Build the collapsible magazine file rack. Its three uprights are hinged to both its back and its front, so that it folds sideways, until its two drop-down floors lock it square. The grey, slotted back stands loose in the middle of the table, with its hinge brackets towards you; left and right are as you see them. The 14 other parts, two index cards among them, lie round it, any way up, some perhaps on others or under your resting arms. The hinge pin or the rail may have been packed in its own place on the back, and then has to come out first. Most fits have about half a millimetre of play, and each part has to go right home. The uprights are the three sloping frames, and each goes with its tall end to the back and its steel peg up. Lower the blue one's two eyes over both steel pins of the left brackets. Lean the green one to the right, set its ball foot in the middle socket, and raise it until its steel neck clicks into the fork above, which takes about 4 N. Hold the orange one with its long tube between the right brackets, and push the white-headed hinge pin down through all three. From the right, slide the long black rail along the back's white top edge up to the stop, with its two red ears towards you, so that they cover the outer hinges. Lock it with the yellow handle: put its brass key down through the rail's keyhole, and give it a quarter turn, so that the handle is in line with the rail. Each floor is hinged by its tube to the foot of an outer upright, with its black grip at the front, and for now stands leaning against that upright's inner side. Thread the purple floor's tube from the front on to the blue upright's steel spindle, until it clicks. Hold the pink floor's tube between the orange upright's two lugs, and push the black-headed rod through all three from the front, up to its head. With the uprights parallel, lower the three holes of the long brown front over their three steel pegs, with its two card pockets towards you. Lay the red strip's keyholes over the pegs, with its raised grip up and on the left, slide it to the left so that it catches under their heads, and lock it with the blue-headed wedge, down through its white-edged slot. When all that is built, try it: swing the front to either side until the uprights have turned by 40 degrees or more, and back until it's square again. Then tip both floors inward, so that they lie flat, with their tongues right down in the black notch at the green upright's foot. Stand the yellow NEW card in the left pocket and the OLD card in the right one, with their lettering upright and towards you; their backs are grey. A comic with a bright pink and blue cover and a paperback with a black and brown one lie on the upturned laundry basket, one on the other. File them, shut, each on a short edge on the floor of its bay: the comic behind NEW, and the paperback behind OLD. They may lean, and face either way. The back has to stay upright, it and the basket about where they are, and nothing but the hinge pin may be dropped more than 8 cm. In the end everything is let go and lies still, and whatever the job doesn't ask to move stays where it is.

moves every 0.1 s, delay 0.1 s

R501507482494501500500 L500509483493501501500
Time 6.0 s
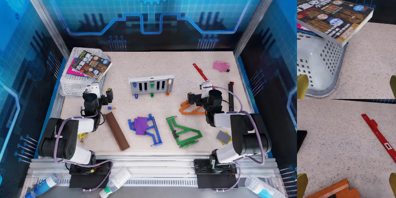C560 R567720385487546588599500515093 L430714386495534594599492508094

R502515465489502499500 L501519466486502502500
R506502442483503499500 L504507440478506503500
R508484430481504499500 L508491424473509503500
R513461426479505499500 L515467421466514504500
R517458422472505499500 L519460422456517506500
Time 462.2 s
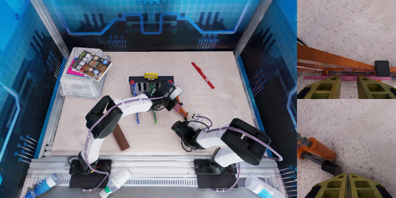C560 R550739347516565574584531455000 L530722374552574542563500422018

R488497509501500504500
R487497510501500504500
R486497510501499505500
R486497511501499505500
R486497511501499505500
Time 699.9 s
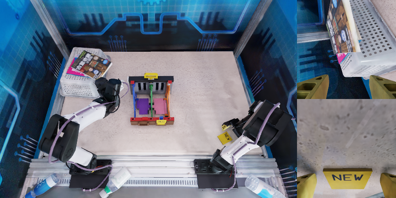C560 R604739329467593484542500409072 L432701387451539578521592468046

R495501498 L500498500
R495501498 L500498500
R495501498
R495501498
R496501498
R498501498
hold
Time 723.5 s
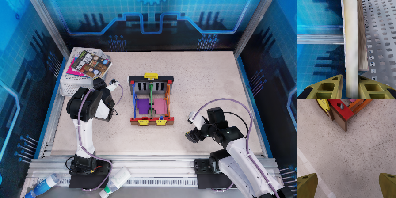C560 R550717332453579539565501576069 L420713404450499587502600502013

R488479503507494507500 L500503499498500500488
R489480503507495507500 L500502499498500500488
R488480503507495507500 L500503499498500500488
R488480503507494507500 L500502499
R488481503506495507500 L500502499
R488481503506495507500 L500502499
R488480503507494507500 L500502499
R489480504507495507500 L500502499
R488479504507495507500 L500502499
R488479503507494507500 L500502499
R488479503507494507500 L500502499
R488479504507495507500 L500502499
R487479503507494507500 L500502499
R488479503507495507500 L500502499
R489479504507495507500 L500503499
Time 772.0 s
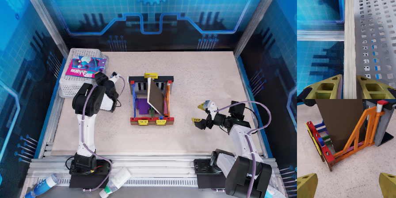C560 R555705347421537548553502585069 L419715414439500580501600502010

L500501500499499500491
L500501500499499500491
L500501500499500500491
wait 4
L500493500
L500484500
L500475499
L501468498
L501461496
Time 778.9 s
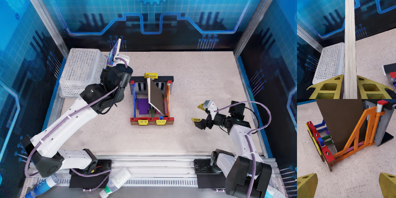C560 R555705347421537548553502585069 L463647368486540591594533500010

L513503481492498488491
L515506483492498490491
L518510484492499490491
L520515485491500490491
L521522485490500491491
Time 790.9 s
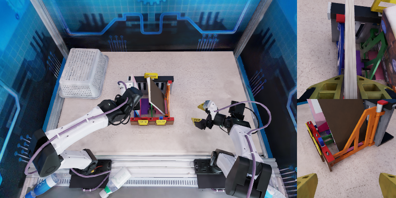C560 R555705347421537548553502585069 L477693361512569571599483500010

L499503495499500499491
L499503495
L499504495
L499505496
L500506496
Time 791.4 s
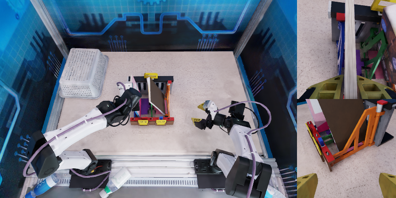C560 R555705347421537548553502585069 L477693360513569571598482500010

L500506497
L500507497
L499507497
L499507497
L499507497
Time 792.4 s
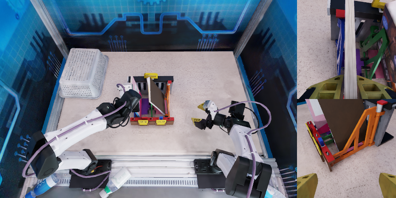C560 R555705347421537548553502585069 L477695360514569571598481500010

L499504497
L498504498
L497504498
L497504499
L498503498
L498503498
L498503498
L497503499
L497503499
L498503499
L498503498
L498503498
L498503498
L498503499
L497503499
L497503499
L498503498
L498503498
L498503498
L497503499
L497503499
L497503499
L498504498
L499504499
L500503499500500500491
L499502499500500500514
L499502499
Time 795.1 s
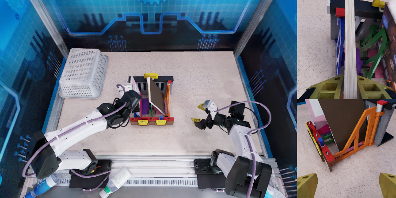C560 R555705347421537548553502585069 L477696360515568571598479500017

hold
L500504500499500502491
L500506499498501503491
L500506499498501503494
L499506499498501503500
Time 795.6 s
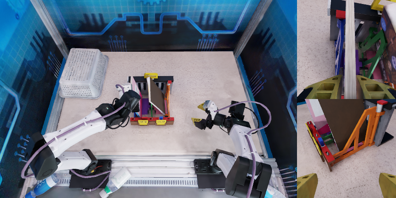C560 R555705347421537548553502585069 L477695360515568572597478501014

L500506499498501503500
L500506499498501503500
L500506499498501503506
L499506499498501503506
L499506499498501503500
L500506499498501503500
L500506499498501503500
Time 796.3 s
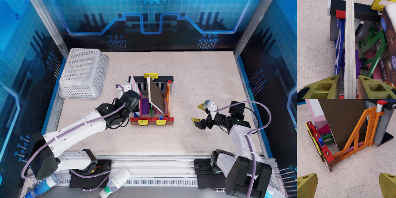C560 R555705347421537548553502585069 L477695360515568572597478501021

L500506499498501503500
L500506499498501503507
L500506499498501503507
L499506499498501503500
L499505500
L499505500
L500505499
L500505499498501502509
L500505499498501502509
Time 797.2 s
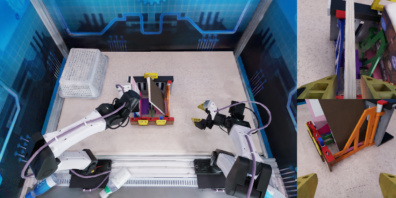C560 R555705347421537548553502585069 L477695360515568572597478501032

L500505499498501502505
L500505499
L500505499
L500505499
L499498493
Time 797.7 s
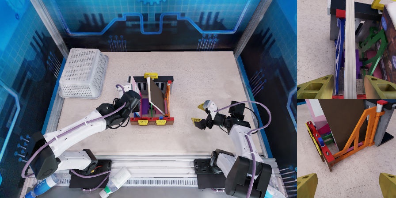C560 R555705347421537548553502585069 L477695360514568572598479501034

L498492488
L497485484
L496478482
L496470482503499498500
L494468482503498497500
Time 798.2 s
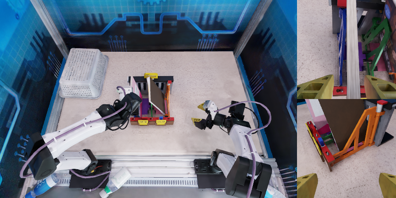C560 R555705347421537548553502585069 L476694354514571569598482499034

L493470482503497497500
L491473482502497498500
L492479487502497498500
L493483493502497498500
L494488497502497498500
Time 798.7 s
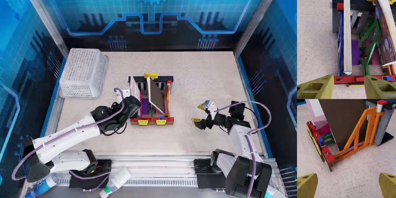C560 R555705347421537548553502585069 L475689349514571570598482499034

L496488498502498498500
L498487499503498497500
L498487499503498497500
L499486500503498497500
L499487500503498497500
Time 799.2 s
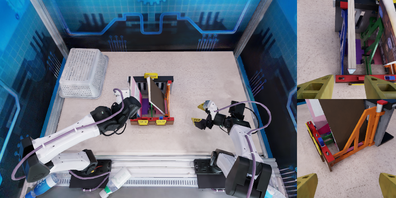C560 R555705347421537548553502585069 L475689349512571569599483500034

L499487500503499497500
L499487500503499497500
L499487500502499497500
L499487500503499497500
L499488500503499497500
L499488500502499497500
L499488500502499497500
L499488500502499497500
L499488500503499497500
L499488500503499497500
L499489500502499497500
L499490500502499497500
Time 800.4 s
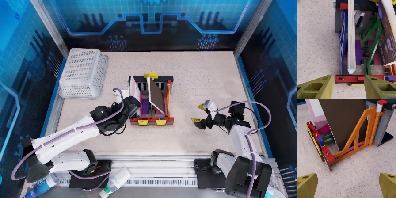C560 R555705347421537548553502585069 L475688349513571570598482500034

L499490500502499497500
L499491499502499497500
L499491499502499497500
L499491499502499497500
L499491500502499497500
L507490499506494493500
L516490499510490489500
L536494495515489484500
L551499494519488480500
L554512502520490482500
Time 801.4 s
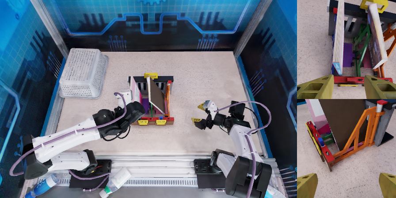C560 R555705347421537548553502585070 L484685345517561577596471502034

L549521511521490485500
L535523522520489488500
L527521527519490489500
L520515524515492490500
L515510520512494491500
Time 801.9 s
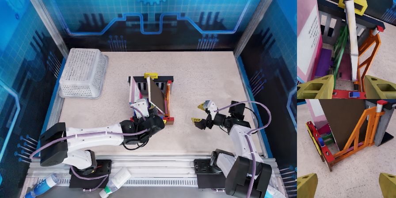C560 R555705347421537548553502585070 L500697350516542589591460503034

L509504513509496494500
L502502509506497497500
L497504506504497500500
L496506505502498501500
L495508504501498503500
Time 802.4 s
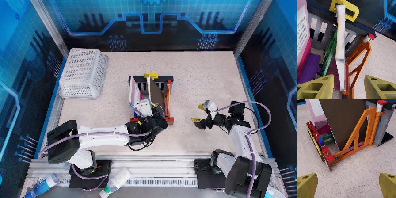C560 R555705347421537548553502585070 L503695352517536592588453502034

L495510504501498503500
L495510504501498504500
L495510504501498504500
L495511503500499504500
L495511503500499504500
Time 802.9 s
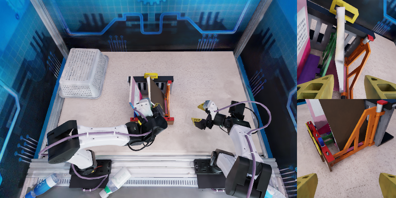C560 R555705347421537548553502585070 L503695352517535592588453502034

L495511503500499504500
L495511503500499504500
L495511503500499504500
L495511503500499504500
L496510503500499503500
L497507502
L499502501
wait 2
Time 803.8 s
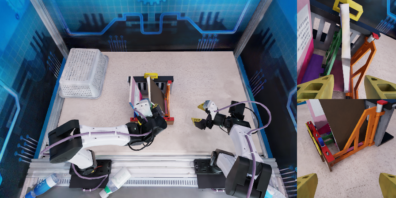C560 R555705347421537548553502585070 L502698353515536592589455503034

L499502506
L500504512
L500506517
L503508518
L506508516500502500500
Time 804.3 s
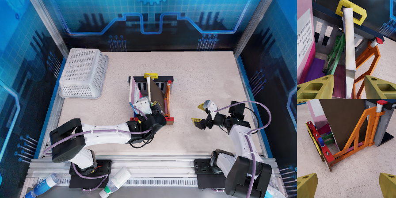C560 R555705347421537548553502585070 L500699358511535593590456505034

L508508515499504500500
L509507515499504499500
L509506516499504498500
L510504511499504498500
L511501505499505498500
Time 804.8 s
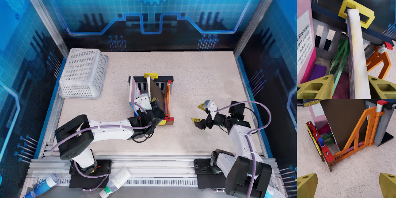C560 R555705347421537548553502585070 L500703364509535593591459507034

L511498501499505497500
L510497500499505497500
L509498500499504497500
L509498500499504497500
L508498500499503497500
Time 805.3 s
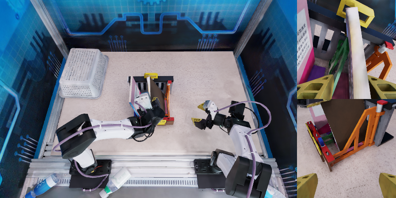C560 R555705347421537548553502585070 L500702365510535593591458505034

L508499500499503497500
L508499500499503497500
L508499500499503497500
L508499500499503497500
L508499500499503498500
L507499500499503498500
L506499500499503498500
L505498500
L504498500
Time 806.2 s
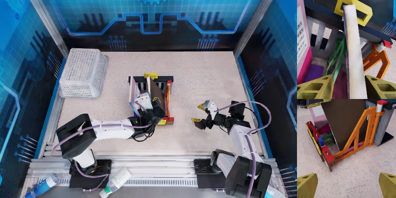C560 R555705347421537548553502585070 L502703364513535593590457504035

L504498500
L503497500
L503497500
L503498500
L503497500
L503497500
L503497500
L503497500
L503497500
L503497500500501499490
L503496501500501499490
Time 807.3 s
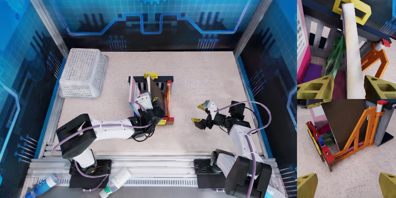C560 R555705347421537548553502585070 L502703364514536592590457503031

L502496501500500499470
L502496501501500499476
L501496501501500499488
L501496501501500499488
L501496501501500499488
L501496501
L501496501
L503491500500499503490
L506485499499499506490
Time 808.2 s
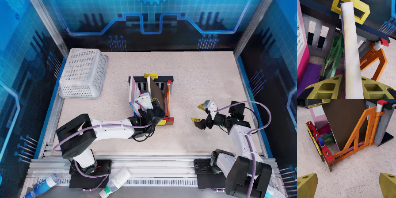C560 R555705347421537548553502585070 L503702364514536592591458503014

L509481497499499510490
L511480495499499512490
L511484493500499513490
L511487491501499515490
L509490492501498516490
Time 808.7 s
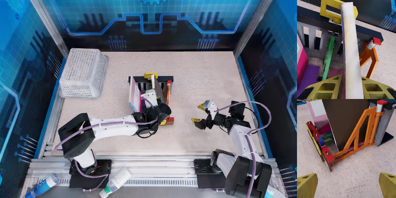C560 R555705347421537548553502585070 L508699363513541590595468501014

L507489493502497517490
L507488494503496516490
L506489493503497517490
L506490493503497517490
L506491493503497518490
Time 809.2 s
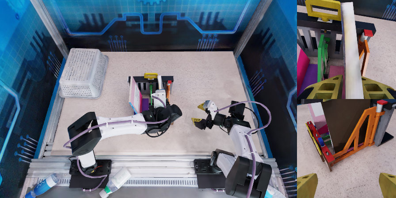C560 R555705347421537548553502585070 L514698362507545589599484500014

L506493494503497518490
L504494494503497517490
L502495495503497515490
L500496495503498514490
L500497496503498514490
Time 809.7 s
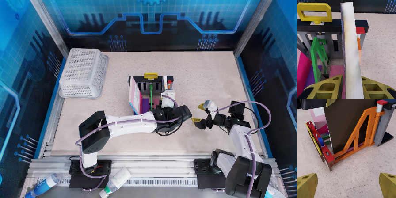C560 R555705347421537548553502585070 L519697361501546589600498500014

L500497496503498514490
L501498496503498514490
L497498496503498512490
L495498496503498510490
L493498496503498509490
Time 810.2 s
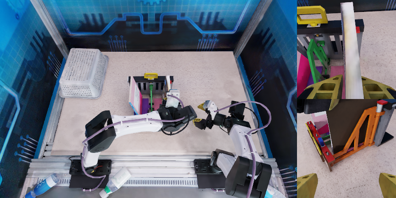C560 R555705347421537548553502585070 L521697361499546589600503500014

L493498496503498508490
L493498496503498508490
L493498496503498508490
L493498496503498508490
L493498496503498508490
L493498496503498508490
L493498496503498508490
L493498497503498507490
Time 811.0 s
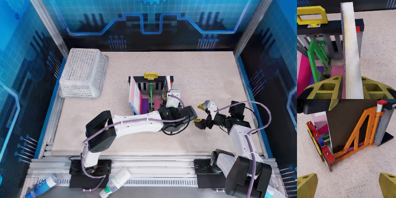C560 R555705347421537548553502585070 L521697361498546589600505500014

L493498498503498506490
L493498498503498506490
L493498498503498506490
L493498498503498506490
L493498498503498506490
L493498498503498506490
L493498499503498505490
L496495500503498502490
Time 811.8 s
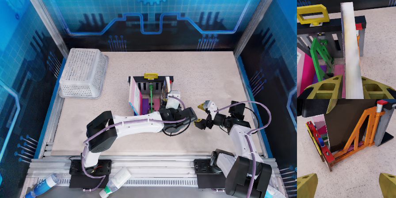C560 R555705347421537548553502585070 L520699360495546589599511500014

L498493501503498499490
L500493501503499498490
L501493501503499498490
L501493501503499497490
L501493501503499497490
L501493501503499497490
L503493501502499498490
L503493501502500498490
L505494501
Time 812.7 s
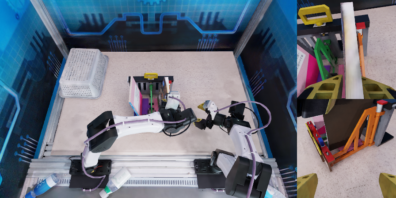C560 R555705347421537548553502585070 L519698360493545589599513501014

L505494501
L506494501
L507494501501501498490
L507494501
L507494501
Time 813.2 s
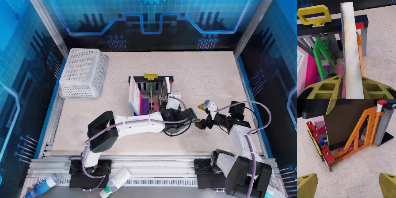C560 R555705347421537548553502585070 L520698360494545589599514500014

L506495501
L506495501
L504495500
L504495500
L504495500
L504495501
L504495501
L504495501
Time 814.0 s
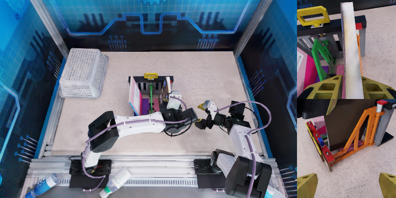C560 R555705347421537548553502585070 L521698360494545589599513500014

L503496501
L503496501
L503497500
L503497500
L503497500
L503496501
L502496501
L502497501
L502497501
L502497501
L502497501
L502497501
L502497501
L502497501
L502497501
L502497501
L502497501
L502498501
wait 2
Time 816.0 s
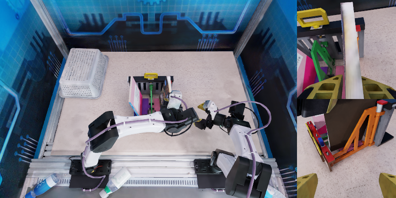C560 R555705347421537548553502585070 L521697360495544589599512500014

hold
L502500500
L503501500
L504502500
L504503500
L503504500
L502504499
L501505499
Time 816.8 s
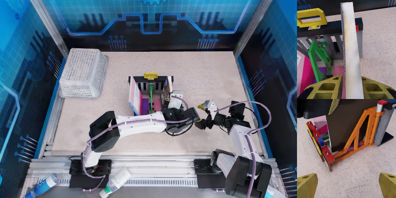C560 R555705347421537548553502585070 L522698360495544589599512500014

L501505499
L500506499
L500507499
L500508499
L499509499
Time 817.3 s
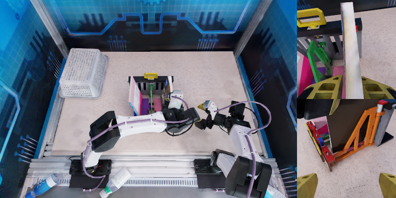C560 R555705347421537548553502585070 L523698360495544590599511500014

L499509498
L499509498
L499509498
L499509498
L499509498
L499509498
L499508498
L499506498
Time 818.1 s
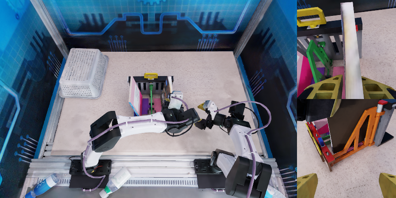C560 R555705347421537548553502585070 L523699360495543590599511500014

L500505498
L500504499
L500504499
L500504499
L500504499
L500504499
L500504499
L500504499
L500504499
L500504499
L500504499
L500504499
L500503499
L500503499
L500503499
L500503499
L500503499
L499502499499500502490
L499500500
L500500500
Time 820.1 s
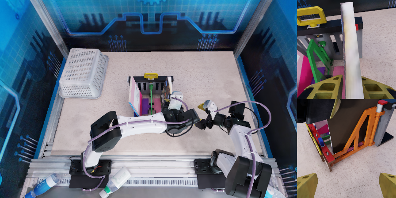C560 R555705347421537548553502585070 L522700360494543590599512501014

L500499500
L500499500499500502514
hold
hold
L500496500500501501491
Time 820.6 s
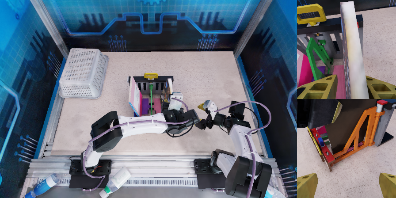C560 R555705347421537548553502585070 L522701360494543590599513501024

L500494500500501501491
L501494500500501500494
L501494500
L501494500
L500494500
L500494500500501500506
L501494500500501500506
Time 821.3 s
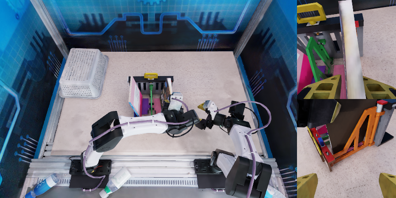C560 R555705347421537548553502585070 L522701360494543590599513501019

L501494500
L500495500
L500494500
L501494500
L501494500500501500507
L501494500500501500507
L500494500
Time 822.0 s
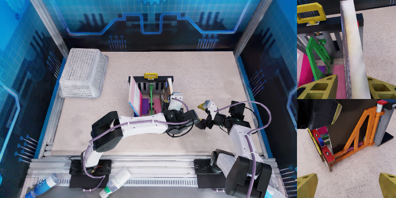C560 R555705347421537548553502585070 L522701360494543590599513501029

L500494500
L500495500
L500494500
L500496499499500500508
L499497497498500499508
L498492491499500499500
L498489485500499499500
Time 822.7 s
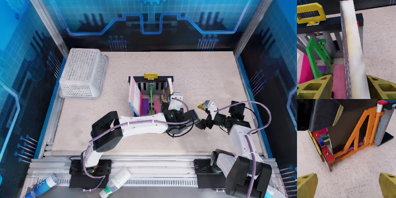C560 R555705347421537548553502585070 L522701359494544589599513500037

L498485481
L498481479
L495481480
L493480481503498501500
L493483480502499501500
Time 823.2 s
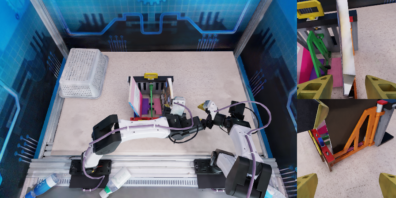C560 R555705347421537548553502585070 L525698351496546589599511498037

L493485480502500500500
L484490474500505499500
L475492469498509497500
L461495465497513496500
L458494465496515493500
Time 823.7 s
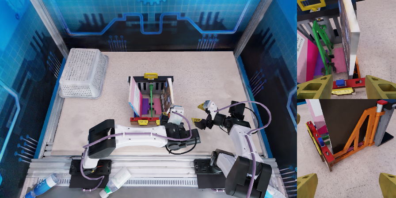C560 R555705347421537548553502585070 L515699337504549587598514488037

L456498467496516492500
L455505468495517492500
L454510470495518492500
L453511471496518492500
L456510475497516492500
